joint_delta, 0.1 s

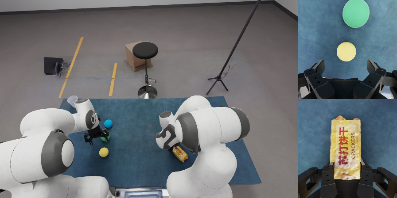R joints -10 8 18 -160 -25 147 126, 286 -224 23, -27 -22 -94, -65 76 1, 41. L joints 4 -8 3 -156 -3 128 -51, 307 275 122, -33 -9 -94, 27 -96 0, 85. Camera -90 -65 1069, 62 1 -79, -2 -100 -3

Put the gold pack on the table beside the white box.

R501495501498501499499460 L500501500500499503501500
